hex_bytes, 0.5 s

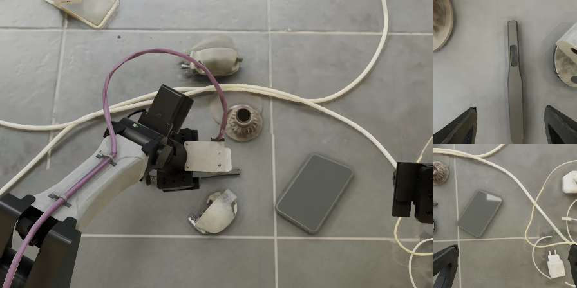R 288 637 157, 3 89 46, 100 -1 -5, 90. L -41 902 247, 37 93 7, 4 7 -100, 54. Camera 949, 0 95 31, 100 0 0

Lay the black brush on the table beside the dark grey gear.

8008008008008008000007A97F48577D67CD7BC66A
